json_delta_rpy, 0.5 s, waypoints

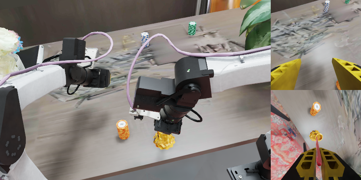R 144 -35 172, 42 11 -90, 84 -42 34, 7. L 405 148 164, 65 -26 -71, -37 -93 0, 76. Camera -242 72 701, 71 -7 -70, -19 -98 -9

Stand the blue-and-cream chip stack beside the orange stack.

{"right": {"position": {"x": -7.8, "y": -13.8, "z": 20.0}, "rotation": {"roll": 4.7, "pitch": -0.6, "yaw": 0.9}, "grip": 0.00}, "left": {"position": {"x": 0.6, "y": -0.3, "z": 0.7}, "rotation": {"roll": 0.0, "pitch": -0.2, "yaw": -0.2}, "grip": 0.81}}
